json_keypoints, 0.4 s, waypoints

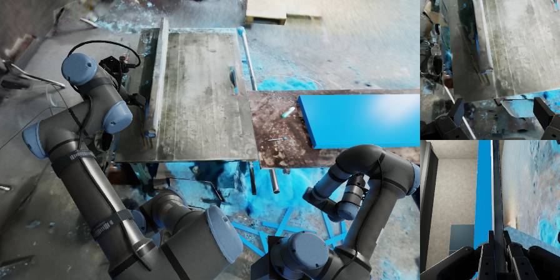R 492 -720 666, 89 -45 -1, -1 0 -100, 13. L 375 360 1088, 46 -2 -89, 1 -100 2, 88. Camera -179 24 1732, 56 4 -83, 10 -99 2
{"right": {"points": [384.5, -665.6, 666.5, 491.6, -719.8, 682.5, 491.4, -719.9, 649.2]}, "left": {"points": [319.8, 361.7, 1194.7, 375.5, 305.8, 1089.6, 374.8, 413.3, 1087.0]}}

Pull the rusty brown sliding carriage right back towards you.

{"right": {"points": [374.5, -666.8, 666.8, 481.3, -721.5, 676.2, 481.2, -721.6, 656.2]}, "left": {"points": [319.8, 361.7, 1194.8, 375.5, 305.8, 1089.6, 374.8, 413.3, 1087.1]}}
